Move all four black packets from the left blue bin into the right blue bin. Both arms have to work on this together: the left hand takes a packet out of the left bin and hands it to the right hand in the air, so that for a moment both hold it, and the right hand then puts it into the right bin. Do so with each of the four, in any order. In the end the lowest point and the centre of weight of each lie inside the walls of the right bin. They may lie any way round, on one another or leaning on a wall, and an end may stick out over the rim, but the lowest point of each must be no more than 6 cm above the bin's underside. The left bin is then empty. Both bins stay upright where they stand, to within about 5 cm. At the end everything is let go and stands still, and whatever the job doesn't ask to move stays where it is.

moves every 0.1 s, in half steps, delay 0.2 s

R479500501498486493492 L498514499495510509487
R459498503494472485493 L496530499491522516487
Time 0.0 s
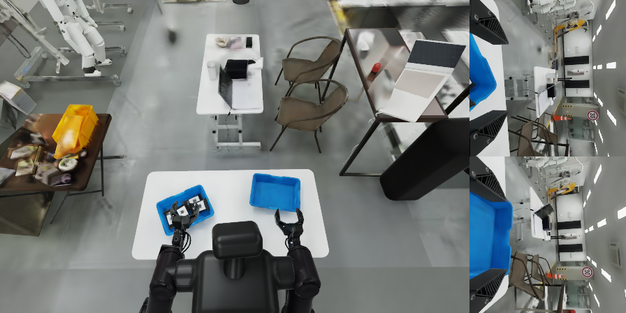C557 R568839386495510599600506504103e556794251 L427832395507515599600504492103e416792252

R439496505492456479494e597486498 L487546500486532525489
R427494506492448474500e621482510 L485554501483538532495
R421496504490442472500 L482556503483542534500
R419496503492442472500 L484556503483542534500
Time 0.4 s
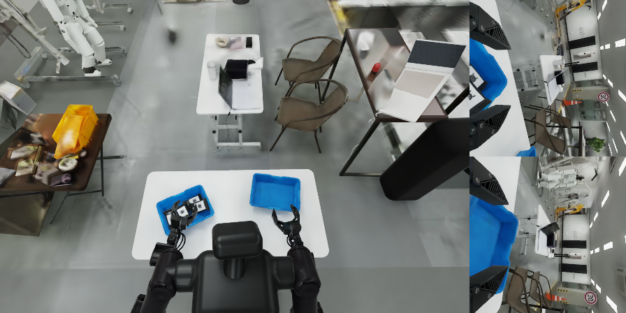C557 R557839387471517594595495530096e567792252 L427841394525527593594517470090e407789256

R424492509492444472500 L482556503483542534500
R423490511492446472500 L484556503481542534500
R423486511494446473500 L482556505481542534500
R423488511493444475500 L484554505483542532500
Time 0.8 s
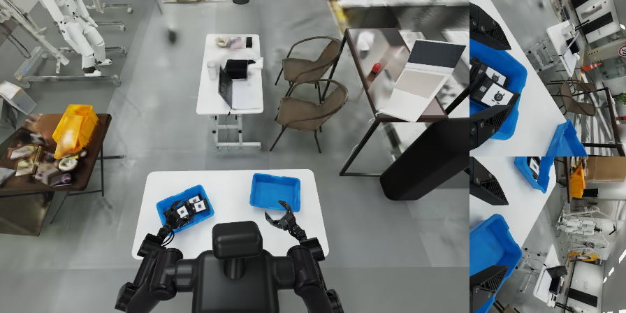C557 R540840387441533574573482566096e584790261 L425853393543547577574530440090e395785267

R424488513493444475500 L483558507485542533500
R425486516494446473500 L485562508483540532500
R425488516494446473500 L486558510488532525500
R425486516495446475500 L489550513491526520500
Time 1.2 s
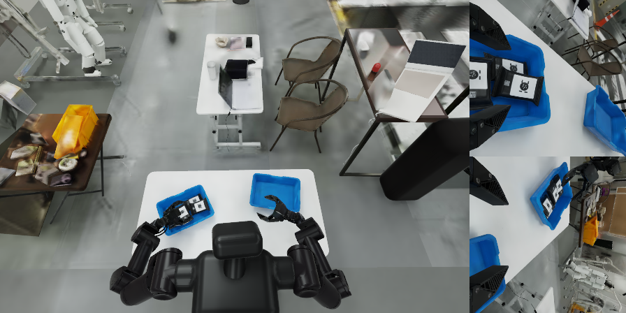C557 R524839386424549543537478590096e591789278 L423867392550568554544534417090e390783281

R439486518497454478500 L495530509494514511500
R451488520497464482500 L503504509
R472490514499482491500 L503498503
R490492511
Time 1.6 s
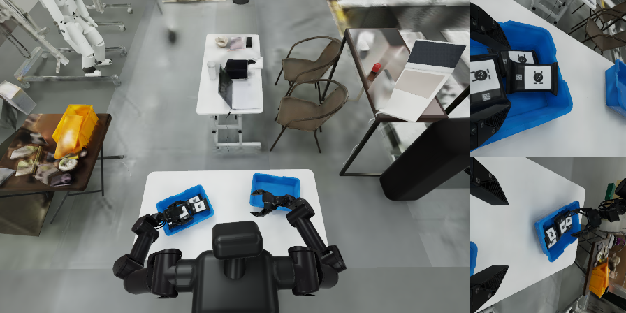C557 R512838388423563514502480598096e591788296 L421873393549574546531534411090e390783290

hold
hold
hold
hold
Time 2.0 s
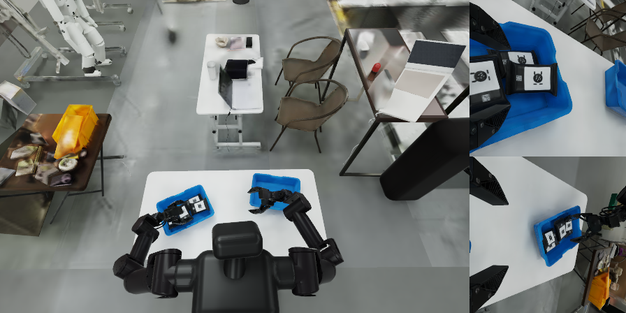C557 R511837389424563513500479598096e590787301 L421873393550574546531534411090e392784292

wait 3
L522520516502498501500
L543542529
L556552535
L550548539503498499500
L536538537
L529532528
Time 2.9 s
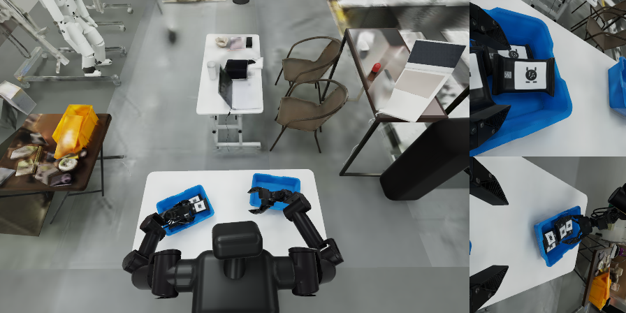C557 R511837389424564513500479598096e590787301 L430883399549574547532535412090e399787298

L513516519500500500460
L505504510500500500460
L497498503502500501460
L498500499500500500477
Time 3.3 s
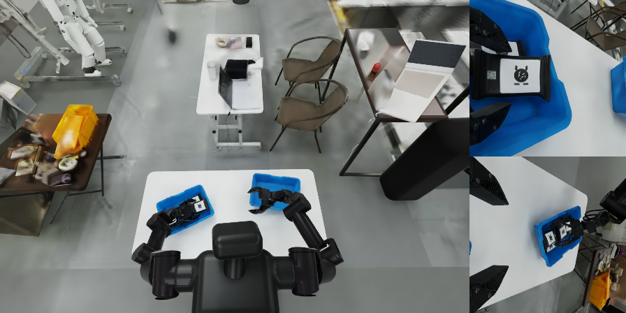C557 R511837389424564513500479598096e590787301 L434887403549573547532535412066e405789305

L499502497500500500481
L499502497500500500481
L498502499500500500481
L488470492
R501498498501500503500 L480440485
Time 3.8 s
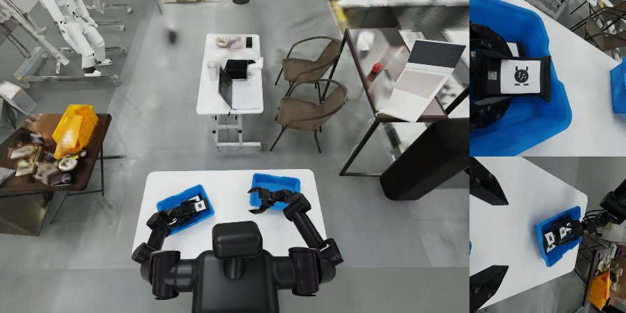C557 R511837389424564513500479598096e590787301 L434887403549573547532536412062e403788303

L482408477499502502490
L492396468496502505490
L545406472495508509490
L588432474492514512490
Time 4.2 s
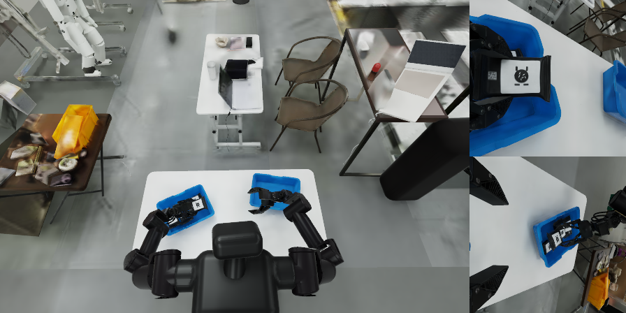C557 R511837388423563513499479598096e590787301 L432871400548575546531534411062e396786295

L624450479491516514490
L630458488491516514490
L642458491492516512490
L638456495491516514490
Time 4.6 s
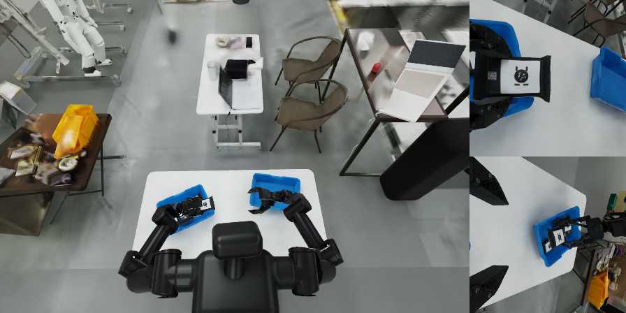C557 R511837389423563513500479598096e590787301 L451861394543583535519529406062e396786294

L640456495492516512490
L642456498492516512490
L616464498492514510490
L596468502495512509490
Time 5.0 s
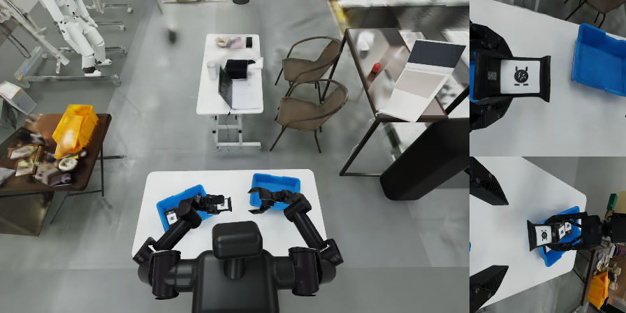C557 R511837389423563513500479598096e590787301 L477855392536590524507523403062e407789305

L545484504498504506490
L520490504
L497500503
hold
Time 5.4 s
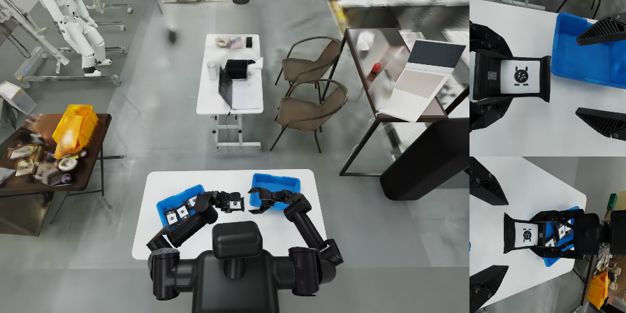C557 R511837389423563513500479598096e590788301 L489851391534592520501521402062e415790314

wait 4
R478520503499500496500
R456540505499500491500
R438546503500500494500
R437546505499500496500
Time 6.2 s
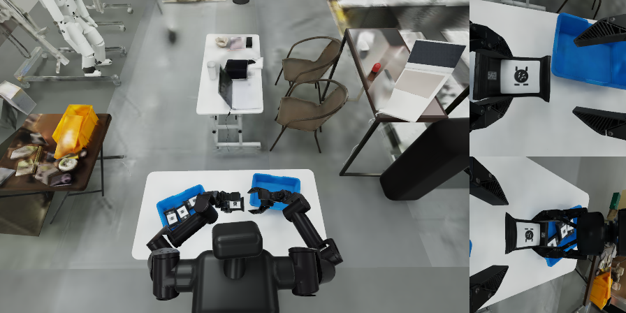C557 R508842389426565514500479598096e588788302 L489851392534592520501521402062e415790314

R446542505
R454534506
R473516504500500500460
R489504501500500500460
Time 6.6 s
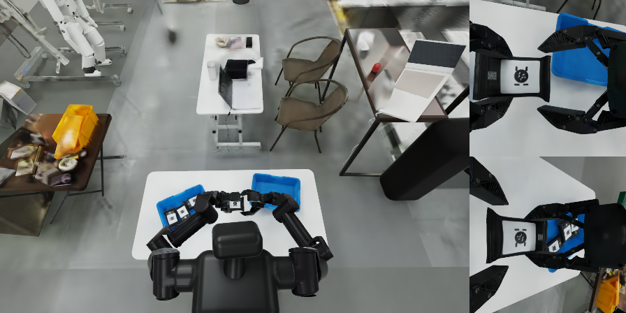C557 R498850391427567514500479598096e581791305 L489851392534592520501521402062e415790314

R497500501500500500460
R496500501500498500470
R497500497500498500477
R497502497500500500478
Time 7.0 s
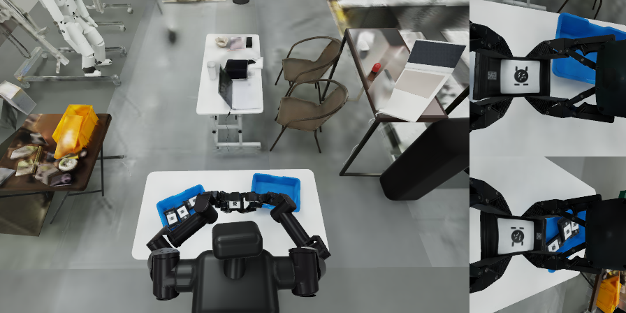C557 R497850391427567514500479598064e579791306 L489851392534592520502521402062e415790314

R497502497500500500478 L504498499
R497502497
R497502497
R497502497
R497502497
R497502497
R497502497
R497502497
R497500497
L503500499500502500516
L503500499500502500516
L503500499501500498513
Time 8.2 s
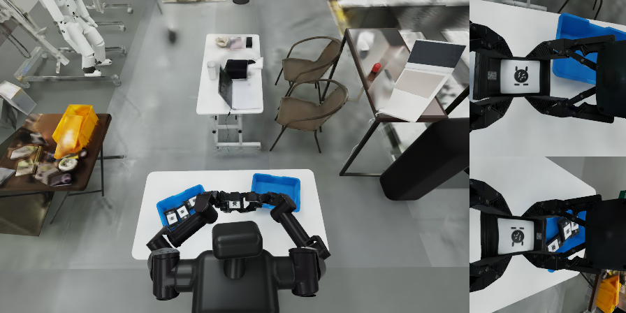C557 R496850391427567514500479598064e579791306 L489851392533592520502521402064e415790314

L498502499500500500505
L494504498
L494504498
L494506498
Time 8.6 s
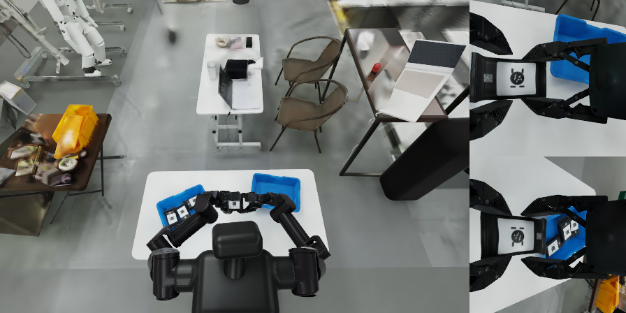C557 R496851391427567514500479598064e579791306 L490850392534592520501521402077e415790314

L494506498
R532480500500504500490 L471482493500496500513
R561462499497510501490 L447460487500492500513
R594476514497532503490 L420476489498468499511
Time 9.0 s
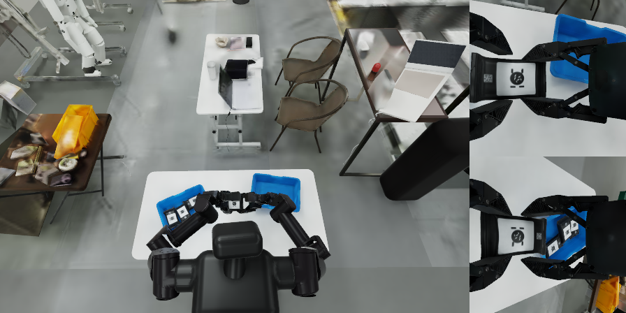C557 R497849390427566514500480598064e581791304 L489848391535591520501521402079e414790313

R608498525497552503490 L412502486497450497500
R603520525492560504490 L420526480496442494500
R593528526492562506490 L424536482496440494500
R586530528494562506490 L433540480496440492500
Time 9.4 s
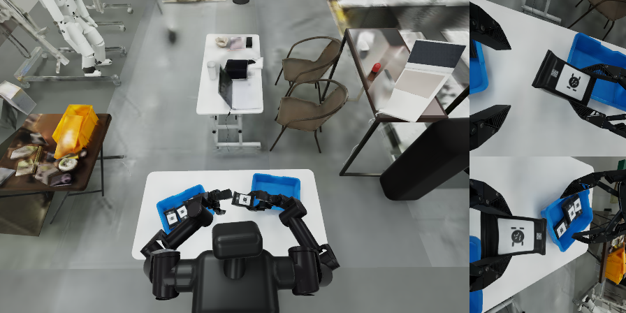C557 R517847396433566535531483593063e585792294 L474845391530591530531521407091e411792305

R584530527494562506490 L435538481496442492500
R585528530493562508490 L433538478494440492500
R582526531493562508490 L433538480494440492500
R586528532494562506490 L435538481494440492500
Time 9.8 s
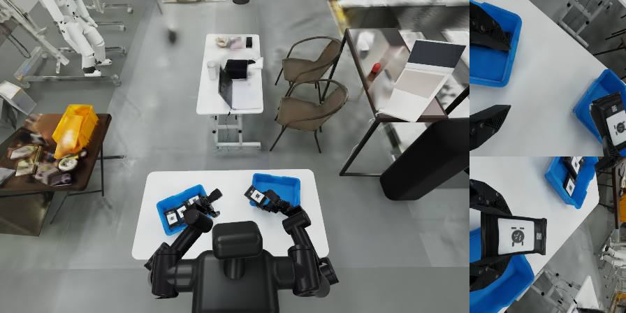C557 R534853402451565558569488571063e580795284 L460850389519589540568518428091e419797294

R584526534496562507490 L433538480494440492500e589520453
R584526534493564508490 L433538480494440492500e595514459
R584528534493564508490e451510520 L436542477495438490500
R582526539496562507490e459506535 L435538479496438492500
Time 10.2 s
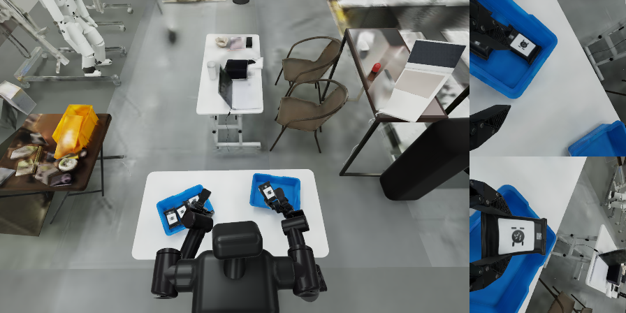C557 R552859409479567571594494534063e568799282 L447855388506589545592513462091e432801287

R589530537494560504490 L435538479495440490500
R564536536496552507490 L423532483496438492500
R546542534498542508490 L411534484496432494500
R522524522499522504490e507496530 L401544480496424492500
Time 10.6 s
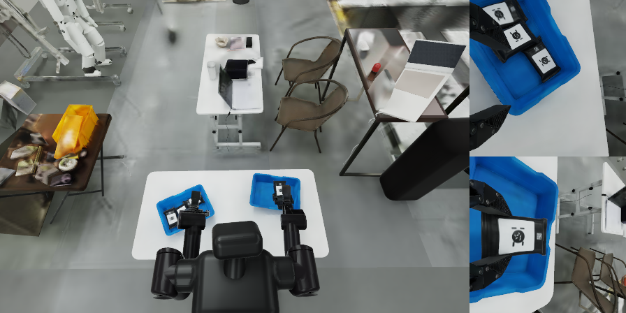C557 R569866416507570571600498492063e560800288 L437862386495590544600507498091e440802284

R509504511499506502490e533496509 L390552477494414492500
R511494506 L392560471492420491500e477500493
R506498502 L404566465490432491500
L444546471492470498500
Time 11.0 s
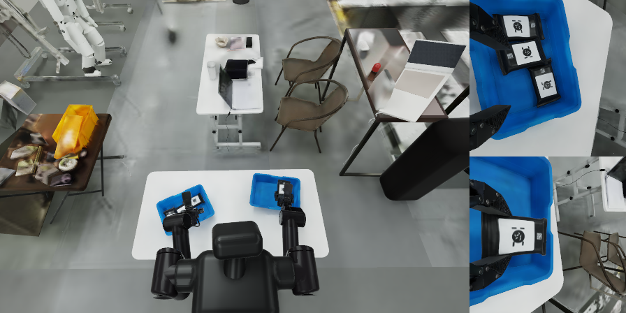C557 R571870418511571570599500483063e559799293 L424868386482590539592501539091e438802284

Re518498497 L489516490498494499500
R504498501e518498497 L497506495
R508498501 L498506493
R504500499 L499506491
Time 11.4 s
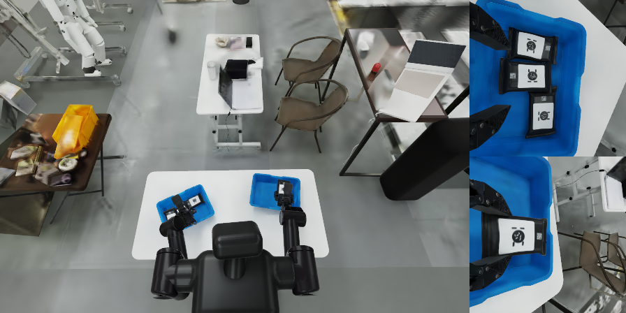C557 R571869418511571570599501483063e560799293 L417873384478591535586501552091e437802284

L499506491
R504500501 L498506493
R504498501 L496506492
R504498501 L496506492
R504498501 L496506492
R504498501 L496506492
R504498501 L496506492
R504498501 L497506495
L497504497
hold
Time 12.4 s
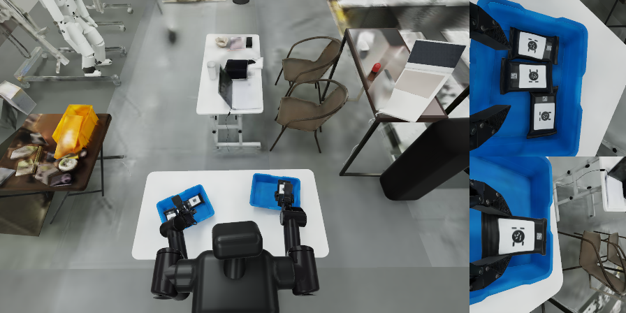C557 R571870418512571570599500483063e561799293 L417873383478592534586501552091e437802284

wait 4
R504530501 L492530510501500496500
R510558503 L484558522503500490500
R507580498 L477568524502500492500
R506580502e522490535 L479562527e443492526
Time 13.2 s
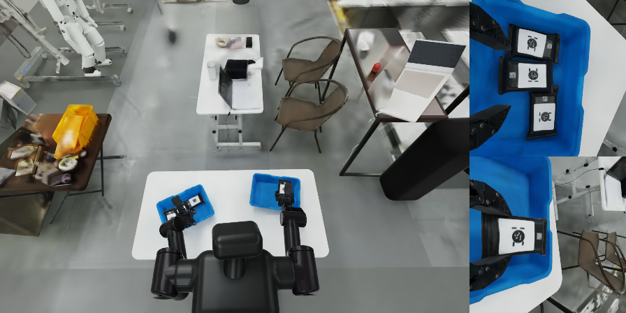C557 R572875419512570570599500483063e562799295 L416880385482592535586497551091e433801285

R501566503e524488535 L487552521e447490527
R508550501 L483544513
R501524504501500498534 L496522511500502500460
R497508503500500500534 L499504508500500500460
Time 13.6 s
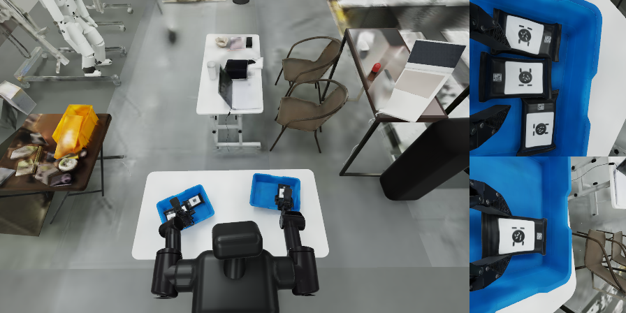C557 R574888419512570570599500483063e564797300 L413891389483592536586496552091e426800289

R494504498499500502528 L499498504500500500460
R496502499499500502512 L499500502500500500476
R496502499 L500500500500500500485
R496502499 L500500500500500500485
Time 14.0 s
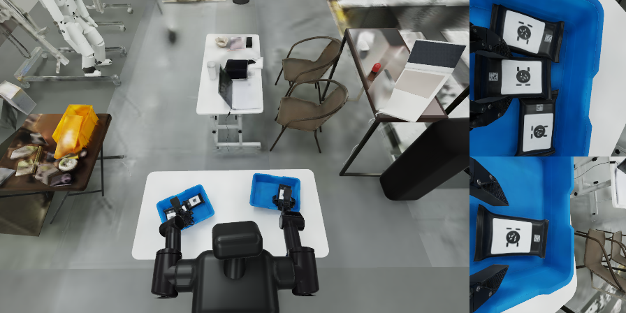C557 R574889420513570570599499483096e564797302 L413891390483592536586495551058e425800291

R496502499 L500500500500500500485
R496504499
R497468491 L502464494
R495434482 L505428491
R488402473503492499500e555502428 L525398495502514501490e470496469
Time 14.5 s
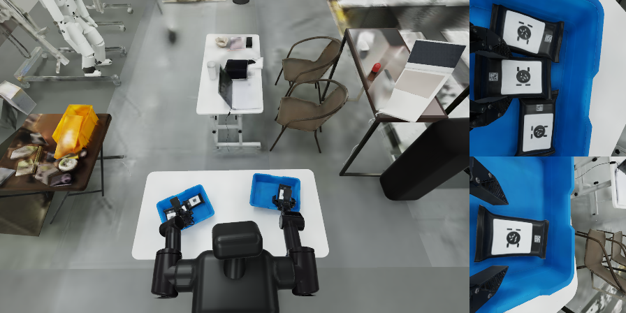C557 R573887419512571570599500483096e566797299 L413890389483592535586496551058e424800289

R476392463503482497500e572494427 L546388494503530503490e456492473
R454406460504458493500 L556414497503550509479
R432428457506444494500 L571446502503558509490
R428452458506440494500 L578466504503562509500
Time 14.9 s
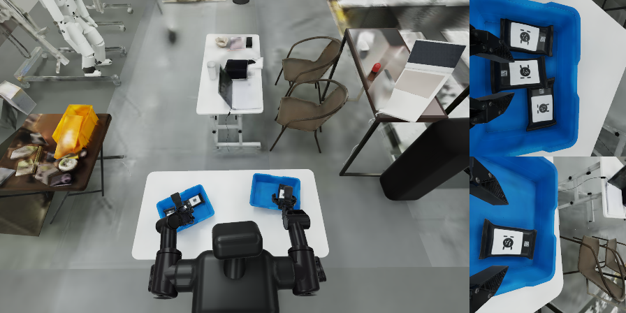C557 R567866414502569573600500497096e576796288 L421870388489591539594497533045e418798286

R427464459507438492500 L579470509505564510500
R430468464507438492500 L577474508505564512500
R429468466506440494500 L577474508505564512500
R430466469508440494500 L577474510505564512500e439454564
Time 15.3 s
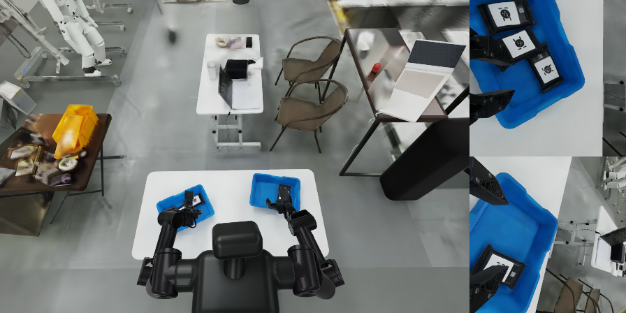C557 R551857406472565570591496540096e591790283 L438865388502590543599503489043e408793291

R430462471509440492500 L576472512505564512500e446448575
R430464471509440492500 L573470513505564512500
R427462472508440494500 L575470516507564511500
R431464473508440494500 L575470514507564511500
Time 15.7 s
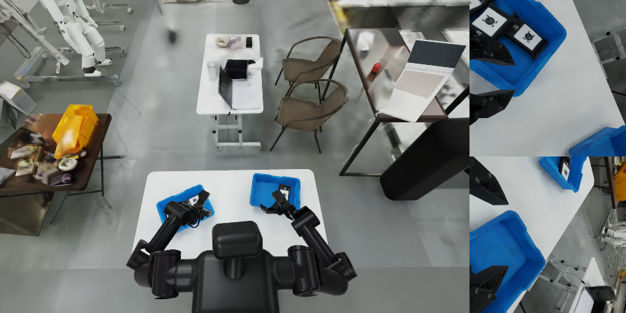C557 R535849399446563556565490575096e600783288 L454861388516590541584509447043e398785303

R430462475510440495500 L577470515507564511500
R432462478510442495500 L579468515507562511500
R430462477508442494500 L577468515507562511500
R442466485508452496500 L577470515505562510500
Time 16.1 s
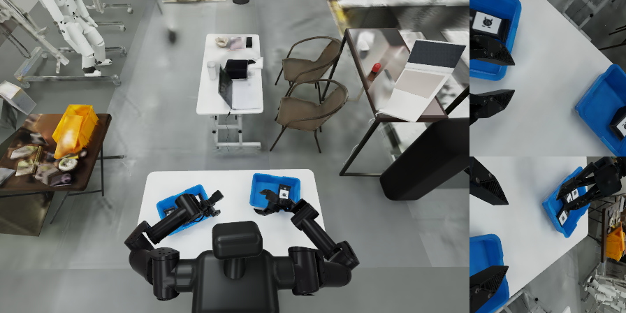C557 R520842392428563531527484595096e602779297 L470857389527590533552515416043e396775318

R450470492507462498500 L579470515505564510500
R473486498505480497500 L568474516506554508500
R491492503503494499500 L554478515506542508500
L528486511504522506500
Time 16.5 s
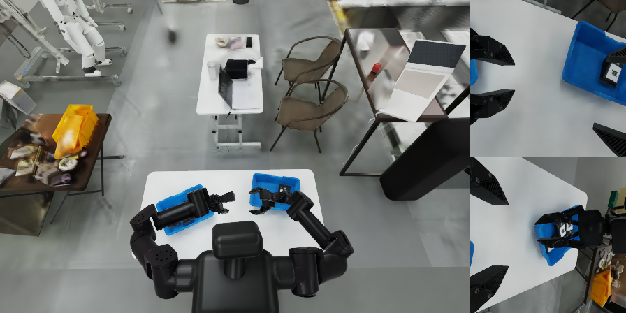C557 R511837389424563513500479598096e600779305 L485852390534591522511519402043e400766331

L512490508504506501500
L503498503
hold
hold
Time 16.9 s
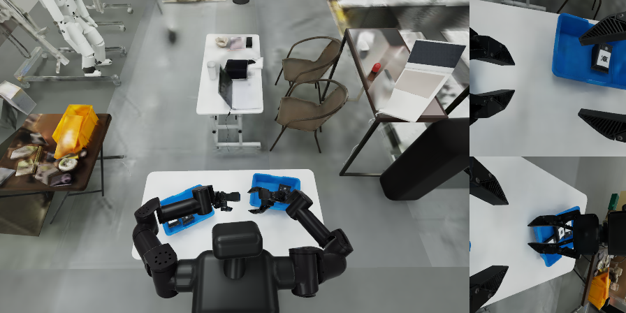C557 R511837389424563513500479598096e599779307 L489851392534592520501521402043e403763336

hold
L482504498498484499540
L463508496497468497540
L442514492493452496535
L429520492491442495517
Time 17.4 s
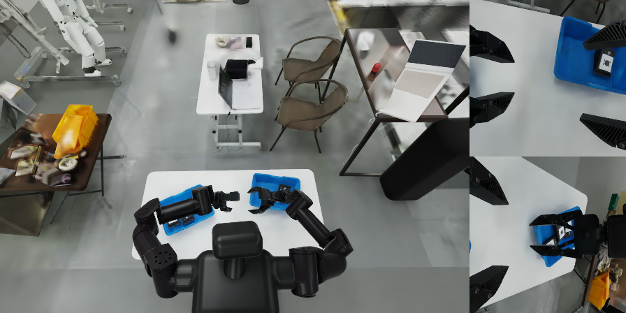C557 R511837389424564513499479598096e599779307 L485851392532592524512521403071e402766333

L425522490491438495507
L425524486490438492500
L427522485490438492500
L429524485490436492500
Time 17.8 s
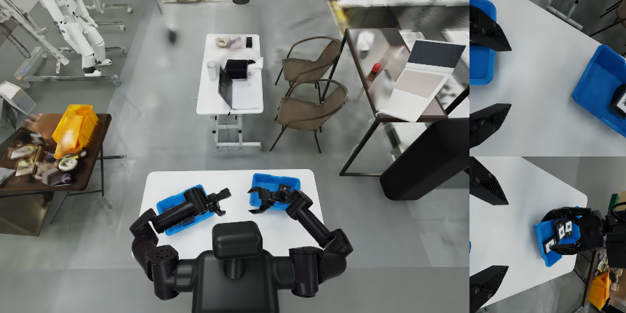C557 R511837389424564513499479598096e599779307 L470855392523592531552515416087e400775322

L433524485490436492500
L430526483490438492500
L432526484490438491500e538548441
L432526484490436491500e539540450
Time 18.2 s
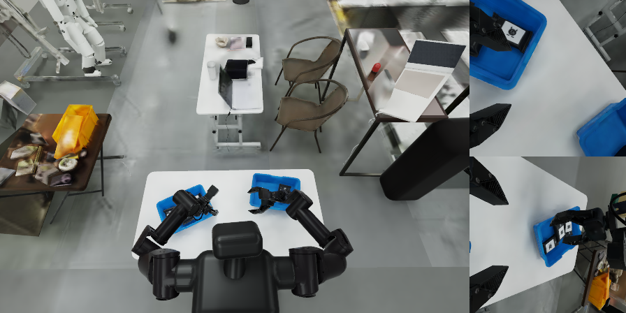C557 R511837389424564513499479598096e599779307 L454858391511593535584510447087e405787310

L426524489492436493500
L430524488492436493500
L433526487490436491500
L437526488491438489500e536516480
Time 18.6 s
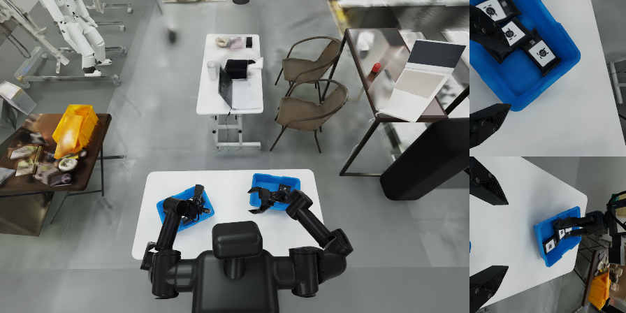C557 R511837389424564513499479598096e599779307 L438862389498595532599506489087e414794301

L430532490492436491500e513508485
L418542488491436495500
L435546487494448494500
L450544492496460494500
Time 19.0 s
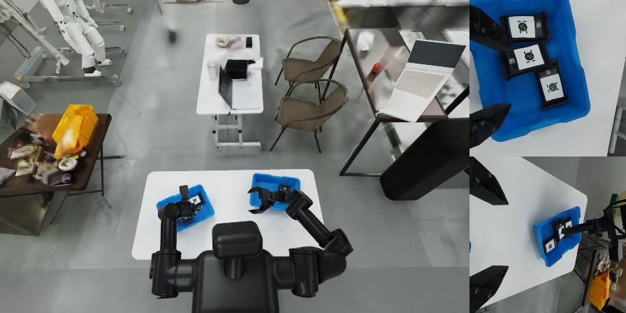C557 R511837389424564513499479598096e599779307 L423868387489596525594502533087e421797297

L472526495497478497500e485496499
L494508500499494497500e481496500
L496500501
hold
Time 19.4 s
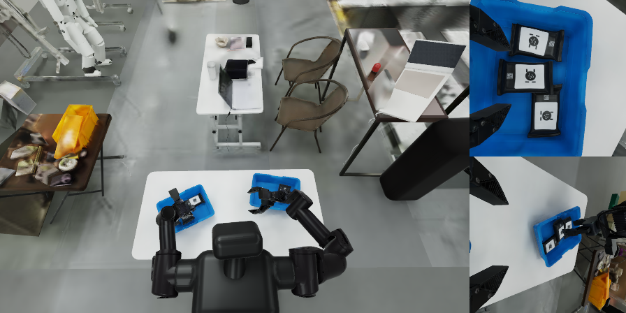C557 R511837389424564513499479598096e599779307 L417874386488597521587500550087e421798296

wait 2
L497524501514498496500
L497550503530496493500
L491570489525496495500
L495574490516498497500
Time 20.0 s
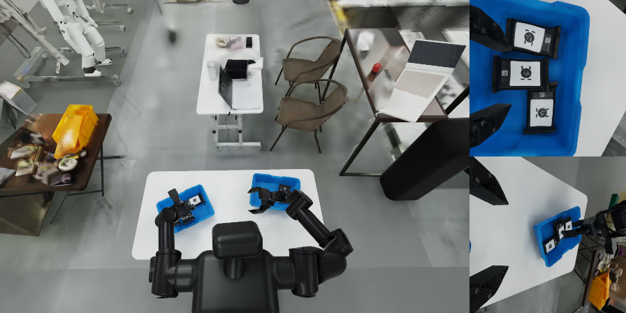C557 R511837389424564513499479598096e599779307 L416878389491594532586491551087e419798293

L495560503507500498500e482494498
L496548507e484494518
L495522509499500502460
L498504506501500503460
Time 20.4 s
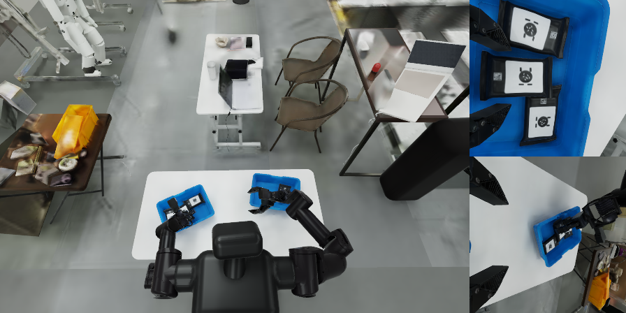C557 R511837389424564513499479598096e599779307 L416890389493592538585486550087e417798287

L499498504502500501462
L500500500500500500480
L499502497500500500485
L499502497500500500485
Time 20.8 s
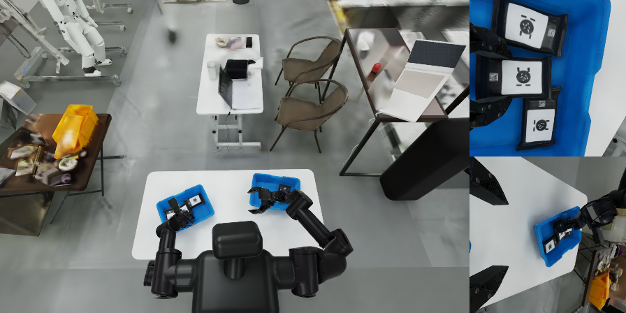C557 R511837389424564513499479598096e599779307 L416891390492592539585486550058e416797288

L499502497500500500485
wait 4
L500464494
R500500500499500502500 L501428490
L520396496503514503490
L537384495504530506490
L558410502506548508490
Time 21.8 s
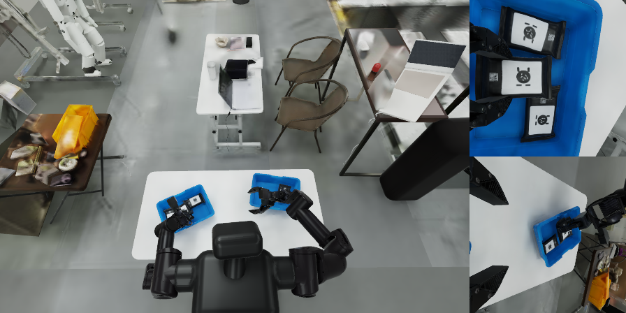C557 R511837389424563513500480598096e599779307 L417879387493592538587487547058e413797286

L567444507507558511490
L577466508506562513490
L576470512508562513490
L578472513508562513490
